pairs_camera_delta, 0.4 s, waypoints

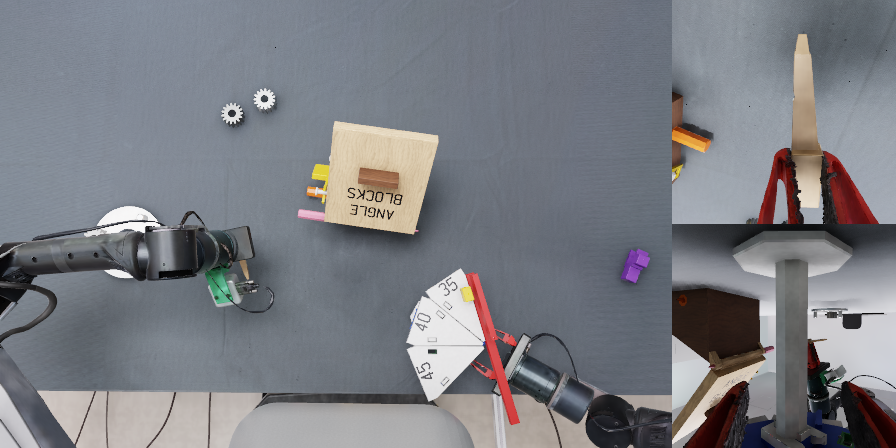R 230 198 879, -81 -43 40, -50 86 -9, 47. L -171 34 883, 16 -1 99, -97 20 16, 15. Camera 995, -1 -11 -99

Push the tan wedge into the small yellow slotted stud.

R: position x=+0 y=+0 z=+0 rotation rx=-0.3 ry=-0.3 rz=+0.2 grip=+1 | L: position x=+142 y=+26 z=-127 rotation rx=+18.2 ry=+13.4 rz=+36.5 grip=-15
